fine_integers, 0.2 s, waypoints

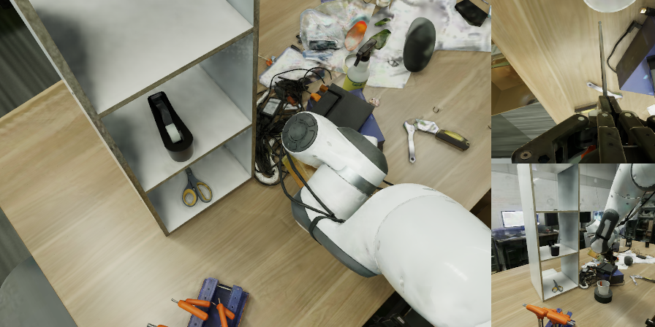R 533 -226 259, -12 -53 -84, 98 -20 -2, 5. Camera 361 236 1115, 35 -28 -89, -63 -78 -1
53311,-22609,25876,21028,17327,-6340,473

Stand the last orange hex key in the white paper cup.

54069,-22237,25905,20785,17503,-5977,0
